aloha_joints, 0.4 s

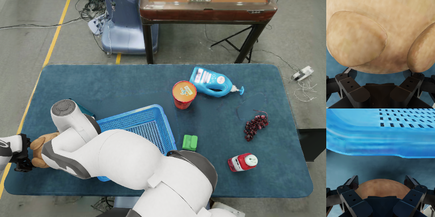R joints 37 52 22 -83 0 139 74, 398 389 50, -16 27 -95, -93 -37 5, 85. L joints 17 17 26 -141 -30 150 91, 332 571 47, 5 -12 -99, -92 -39 1, 85. Camera 253 -31 859, 38 3 -92, 5 -100 -2
[0.292, 0.294, 0.461, -2.455, -0.515, 2.612, 1.584, 1.00, 0.654, 0.912, 0.379, -1.446, 0.005, 2.434, 1.289, 1.00]

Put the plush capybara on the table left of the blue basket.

[0.318, 0.345, 0.419, -2.433, -0.576, 2.637, 1.638, 1.00, 0.688, 0.948, 0.360, -1.401, -0.024, 2.473, 1.300, 1.00]
